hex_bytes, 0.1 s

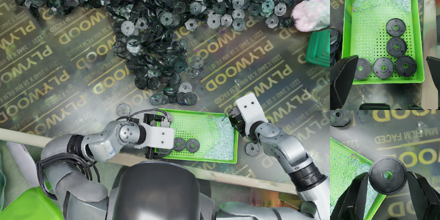R 221 785 67, -21 88 43, 90 1 43, 42. L 16 776 1, 65 76 -8, -12 0 -99, 81. Camera 878, 2 99 10, 100 -2 0

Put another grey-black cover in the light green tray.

81D7C37E180E8027E6A757C97F07C98278027E5001
